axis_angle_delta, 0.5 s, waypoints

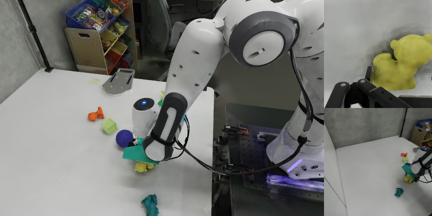R 549 40 17, 4 4 -100, 100 -2 4, 88. Camera 393 504 813, 12 -71 -70, -99 -17 0

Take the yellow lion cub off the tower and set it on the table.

position: 0.0 0.2 0.0; rotation: -0.14 0.87 -0.48 0.5
